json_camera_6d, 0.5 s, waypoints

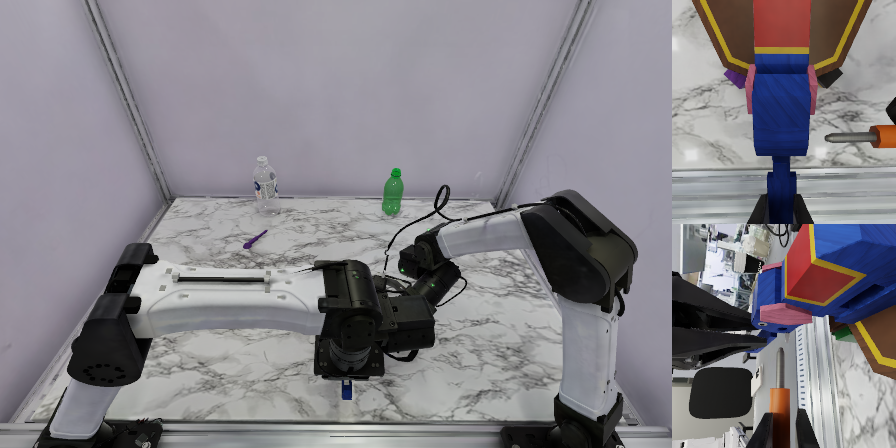R 94 210 592, -71 63 -32, 1 47 89, 11. L 18 240 546, -1 59 80, 100 2 0, 16. Camera 659, 1 -77 -64
{"right": {"position": [0.094, 0.210, 0.592], "rotation": [-0.709, -0.622, 0.333, 0.008, 0.465, 0.885], "gripper": 0.011}, "left": {"position": [0.018, 0.240, 0.546], "rotation": [0.018, -0.804, 0.594, 1.000, 0.020, -0.003], "gripper": 0.016}}

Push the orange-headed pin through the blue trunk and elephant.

{"right": {"position": [0.094, 0.210, 0.592], "rotation": [-0.709, -0.622, 0.333, 0.008, 0.465, 0.885], "gripper": 0.000}, "left": {"position": [0.018, 0.236, 0.553], "rotation": [0.035, -0.809, 0.587, 0.999, 0.031, -0.017], "gripper": 0.000}}
